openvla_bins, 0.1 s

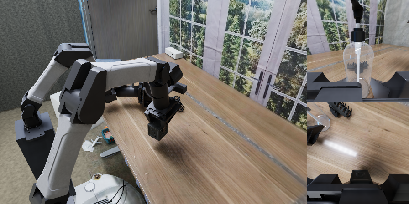R 15 97 780, 14 70 70, 78 35 -51, 43. L 20 -11 1022, 100 2 -3, -4 57 -82, 66. Camera 603, 0 -83 -56

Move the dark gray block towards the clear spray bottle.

125 124 137 128 134 133 105 128 128 128 128 128 128 189
